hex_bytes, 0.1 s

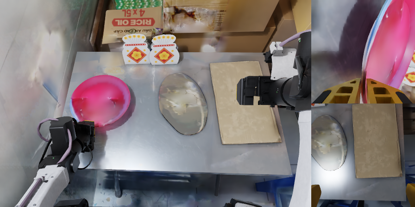R 248 514 291, -1 87 50, 100 2 -2, 94. L -255 767 306, 10 68 72, 8 -73 68, 5. Camera 825, -3 89 46, 100 4 0

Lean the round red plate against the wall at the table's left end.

8008008008008008000007FA7FD8048137F8807FFF
